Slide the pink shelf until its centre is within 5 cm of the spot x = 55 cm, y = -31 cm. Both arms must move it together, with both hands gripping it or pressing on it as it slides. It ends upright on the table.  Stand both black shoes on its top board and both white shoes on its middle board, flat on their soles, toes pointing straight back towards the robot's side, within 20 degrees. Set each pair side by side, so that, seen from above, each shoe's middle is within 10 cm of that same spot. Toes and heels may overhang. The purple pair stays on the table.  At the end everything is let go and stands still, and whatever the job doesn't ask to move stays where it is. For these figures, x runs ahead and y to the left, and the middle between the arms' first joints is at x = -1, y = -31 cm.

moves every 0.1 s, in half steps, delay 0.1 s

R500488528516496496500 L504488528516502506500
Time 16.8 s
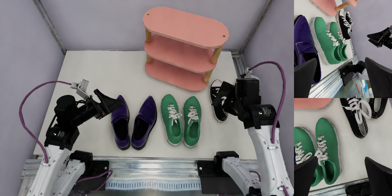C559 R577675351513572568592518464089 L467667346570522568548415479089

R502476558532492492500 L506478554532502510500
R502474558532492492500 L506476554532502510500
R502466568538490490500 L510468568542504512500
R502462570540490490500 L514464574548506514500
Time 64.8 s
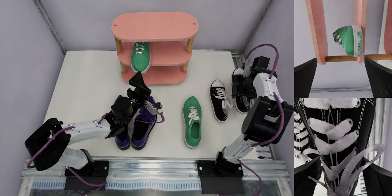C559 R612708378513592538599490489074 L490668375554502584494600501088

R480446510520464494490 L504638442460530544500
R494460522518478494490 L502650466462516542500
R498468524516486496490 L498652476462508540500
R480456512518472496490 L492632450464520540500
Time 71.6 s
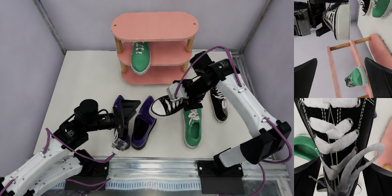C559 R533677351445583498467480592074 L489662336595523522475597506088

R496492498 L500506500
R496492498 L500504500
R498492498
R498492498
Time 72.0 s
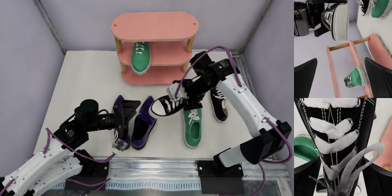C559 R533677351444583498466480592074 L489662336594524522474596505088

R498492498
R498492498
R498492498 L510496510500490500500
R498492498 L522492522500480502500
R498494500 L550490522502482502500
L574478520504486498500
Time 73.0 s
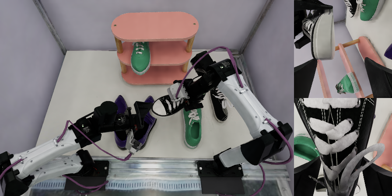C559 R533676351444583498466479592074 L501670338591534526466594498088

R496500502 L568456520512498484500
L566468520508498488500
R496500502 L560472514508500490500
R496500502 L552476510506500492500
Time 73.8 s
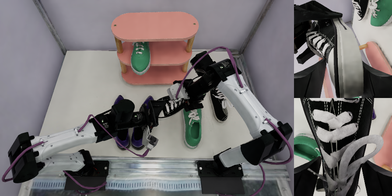C559 R533676350445583498466479592074 L514670343592529527469595501052

R494498502 L508492496500500500460
R494498504 L504500496498500504460
R494498504 L504502496498500504460
R494498504 L504502496498500504460
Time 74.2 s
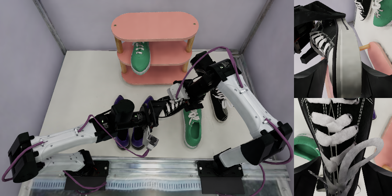C559 R533676350445583498466480592074 L514669342592528527470595502049

R494498504 L504502496
R494498504 L504502496
R494498504 L504498498
R494500504 L504496498498500502490
R498504502500502500490 L506482498502500496490
R502506502498500498490 L508468498506500490490
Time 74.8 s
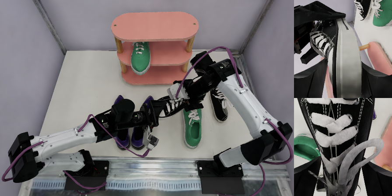C559 R533676350445583498466480592074 L514669342592529527470595502049

R510504500500500496516 L508452500510500486490
R518504498502498494515 L510434500512500480490
R532478498510496496515 L510430500514500478490
R554458494520496496500 L510414502518500474460
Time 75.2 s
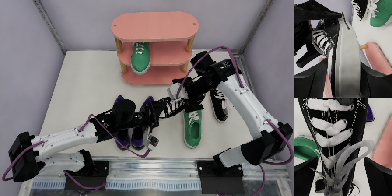C559 R532674350442581499465476590087 L514672342591533526466594499047

R554468494514498492500 L510400502520502470460
R566468492514510490500 L508396502522500468460
R568470492510518490500 L508396504522500468490
R570478496508522488500 L508396504522500468490
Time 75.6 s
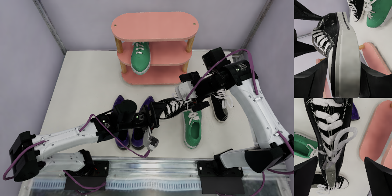C559 R536664351437577511467460586087 L514672342591533526466594499047

R572482496504536488460 L508396502522502468490
R568494490498546488460 L508396504522502468490
R568512486488558488463 L508396504522500468490
R568524488484568486490 L510396502522500468490
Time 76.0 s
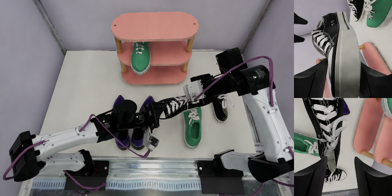C559 R542655349435572525480452585046 L514672342591533526466594499047

R566538490482574486494 L510396502522502468490
R564550492478578486500 L510396502522502468490
R560554494478580486500 L508396504520502468490
R558550498480582488500 L508396504522502468490
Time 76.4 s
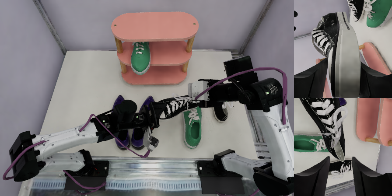C559 R546654344442571540507455589040 L515672342591533526466594499047

R556552500482584488500 L508396504522502468490
R554552502484586490500 L510396502522502468490
R552552502486588490500 L510396502522502468490
R550552504488590492500 L510396502522502468490
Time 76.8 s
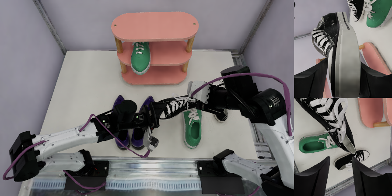C559 R547656340451572549529461587040 L514672342591533526466594499047

R544554504490590494500 L508396504522502468490
R542554504492592494500 L508396504522502468490
R538558506492592496500 L508398504520502468490
R536560508494592496500 L508398504520502468490
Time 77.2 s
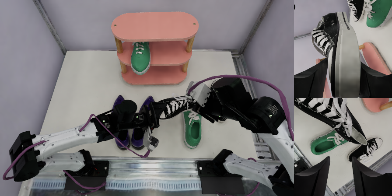C559 R546659335460573556554469578040 L514672342591533526466594499047

R534566508496592496500 L508398504520502468490
R532568506498592496500 L510398502520502468490
R532574508498590496500 L510398502520500468490
R536580508498590494500 L508398504520500468490
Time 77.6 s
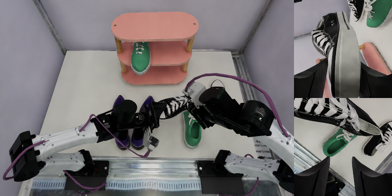C559 R544666332471575560577480561040 L515672342591533526466594499047

R540584510498588492500 L502392514520492468490
R540582510500584490500 L496386522520484466490
R542584512500582488500 L484364536522470462490
R544584514502580486500 L474350546522460458490
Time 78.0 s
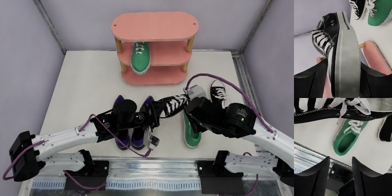C559 R542676330485580559593491536040 L514670344590532531467594499047

R548564518506562482500 L478358540520466460490
R550564518508558480500 L468352540520460458490
R552566518508558480500 L462348540520456456490
R552558518510550478500 L464358532518462460490
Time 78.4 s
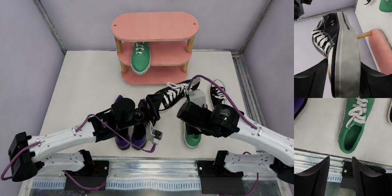C559 R542685329496584555599496513040 L511661348585525546473596498047

R554566520510550476500 L454350536518456458490
R556568520510550474500 L442350538516450458490
R560568520510544472500 L436352540516444460490
R560556522510538470500 L436362538514444464490
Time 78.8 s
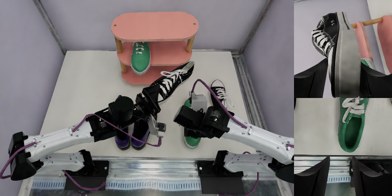C559 R544694327507587549600496494040 L506647353575514564483599498047

R556540524512528470500 L442386534512450470490
R554528526514522470500 L454406530510456474490
R556522524514516470500 L468424528508464480490
R556520524514512468500 L478434524508470482490
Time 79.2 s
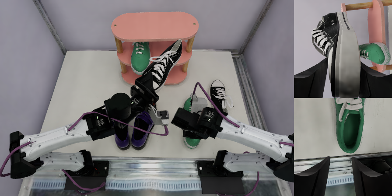C559 R543696327509587548599496488040 L501638357564508577489599498047

R558518524514512468500 L480436518508474482490
R558516524514510468500 L480438512508480480490
R558516524514510468500 L484440508508484480490
R558516522514510466500 L488440508508486480490
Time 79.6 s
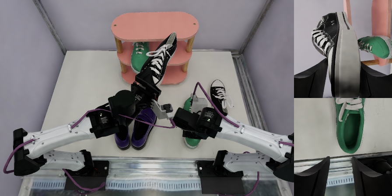C559 R543697328509587548599496487040 L500635360557507582490599498047

R558516522514510466500 L492440508508486482490
R558516522514510466500 L496442508508488482490
R560516522514508466500 L494448504508490482490
R560516522514508466500 L494452502508492484490
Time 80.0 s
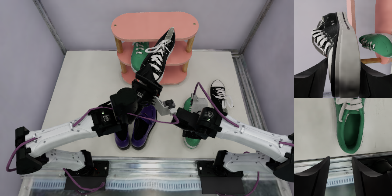C559 R543697328509587548599497486040 L500632361553506584491600499047

R560516522512508466500 L492456500506494484490
R560516522514508466500 L494456500508496484490
R558516522514508466500 L492458500508496484490
R558516522514508466500 L492460500508496484490
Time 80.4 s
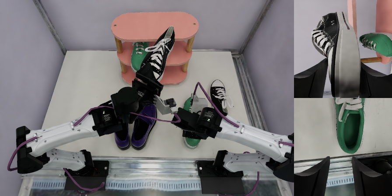C559 R543697328510587548599497486040 L500631361553506585492600499047

R558516522514508466500 L492460500508496484490
R560516522514508466500 L492460500508496484490
R560516522514508466500 L492460498508496484490
R554512524514508468500 L492460500508496484490
R550504526514506472500 L494460498506496484490
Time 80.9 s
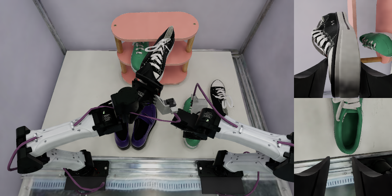C559 R544698327512587547599494486040 L500631361552506585492600499047

R550504526516506472500 L494460498506498484490
R550502524516506472500 L494460498508498484490
R548502524516506472500 L496464498506498484490
R548502524516506472500 L496466498506498486490
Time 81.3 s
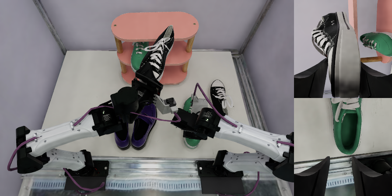C559 R545698327512587547599494485040 L500631361552505585492600499046

R548502524516506472500 L496464498506498486490
R548502524516506472500 L496464498506498486490
R548502524516506472500 L496464498506498486490
R548502524516506472500 L496466498506498486490
R548502524514506472500 L496466500506498486490
R544502522514504474500 L496468500506498486490
R542500522514504476500 L496472500506498486490
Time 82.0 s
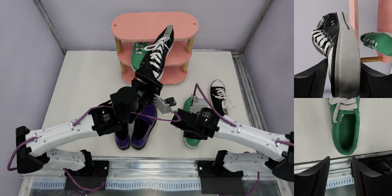C559 R546699328515587547599492485040 L500630361552505585493600499046

R540500522514504478500 L496472500506500486490
R540500522514504478500 L498472500506500486490
R540500522514504478500 L498474500506500488490
R540498520514504478500 L496474500506498488490
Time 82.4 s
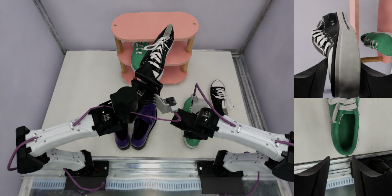C559 R546699328515587547598492485040 L500630361552504586493600499046

R538498520514504478500 L496474500506498488490
R538498520514504478500 L496474500506498488490
R538498522514504478500 L498474500506500488490
R538498522514504478500 L498474500506500488490
R538498522514504478500 L498476500504500490490
R536498522514502478500 L498480500504500492490
R536498522516502478500 L498480500504500492490
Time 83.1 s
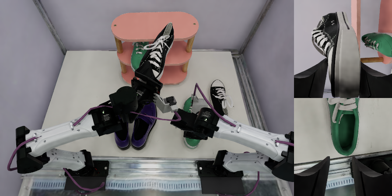C559 R546699328515587547598491485040 L500629361552503586495600500046

R536498522516504480500 L498482500504500492490
R538498522514504478500 L496482500504500492490
R538498522514504478500 L496482500504498492490
R538498520514504478500 L496482500504498492490
R538498520514502480500 L496482500504500492490
R536498520514502480500 L498482500504500492490
R538498522514504480500 L498482500504500492490
R538498520514502478500 L498482500504500492490
R538498520514502478500 L498482500504500492490
R538498520514502478500 L498482500504500492490
R538498520514502480500 L498482500504500492490
R538498520514504480500 L498482500504500492490
R534496520514502482500 L496482500504500492490
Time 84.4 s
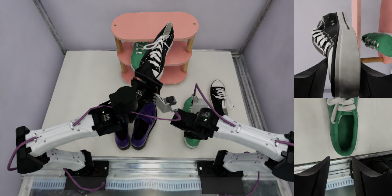C559 R547700328516586548598490484040 L500628361551502586496600500046

R530494520514502482500 L498488500
R528494520514502484500 L498492500
R528494520512502484500 L498496500
R528494520512502484500
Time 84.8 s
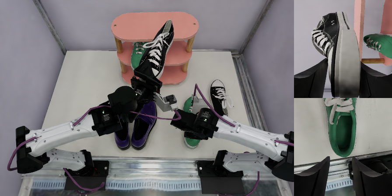C559 R547699328517586548598489484040 L500627361551499586499600501046

R526494518512502484500
R526494518512502484500
R526494518512502484500
R526494520512502486500
R526494520512502486500
R524494520512502486500
R524494518512502486500
R524494518512502486500
